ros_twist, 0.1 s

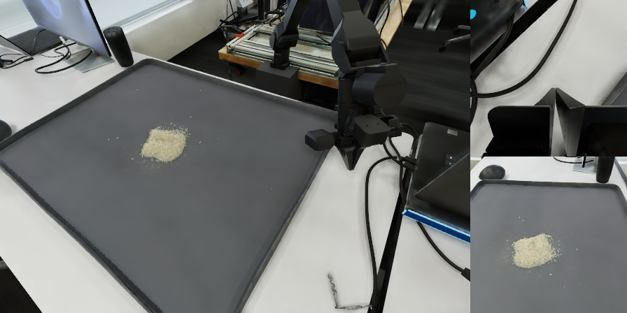R 385 367 28, 32 32 -89, 70 -72 0, 0. Camera 791 367 457, -51 -42 -75, -56 82 -7

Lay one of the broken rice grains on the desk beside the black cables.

twist: {linear: {x: 0.009, y: 0.004, z: -0.038}, angular: {x: 0.00, y: 0.00, z: 0.00}}
gripper: {position: 0.000}
